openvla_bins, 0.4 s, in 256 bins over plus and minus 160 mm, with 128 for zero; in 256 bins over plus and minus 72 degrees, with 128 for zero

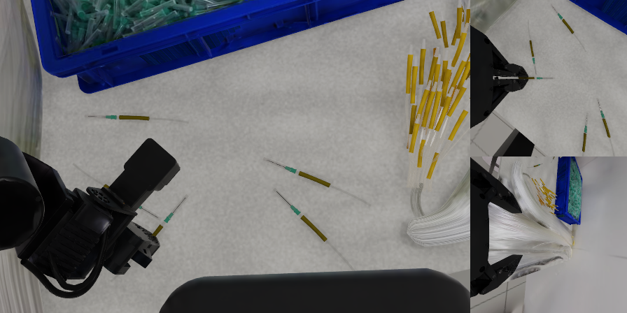R 550 9 623, -16 -64 75, 92 -37 -12, 103. L -130 123 878, 17 18 97, 75 62 -25, 4. Camera 866, -17 -18 -97

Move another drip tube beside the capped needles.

128 128 128 128 128 128 255 129 128 128 128 128 128 0
